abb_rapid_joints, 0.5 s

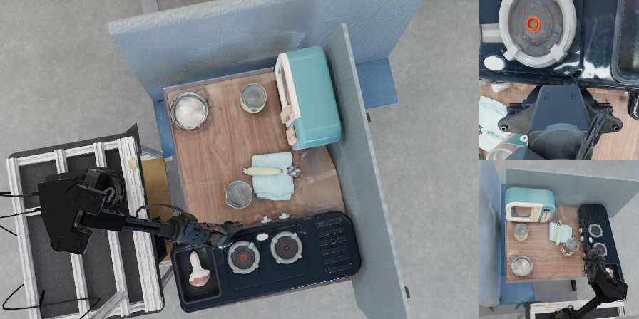R joints -28 12 35 15 21 46, 301 -141 30, 35 -10 -93, -94 -5 -34, 28. Camera 344 -18 964, 1 5 -100, 99 -16 0
MoveAbsJ [-28.2,12.3,35.3,15.5,21.2,46.4], vmax, fine, tool0;
g_MoveTo 28.2;

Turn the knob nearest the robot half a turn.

MoveAbsJ [-28.3,12.3,35.5,15.6,21.3,45.5], vmax, fine, tool0;
g_MoveTo 39.5;
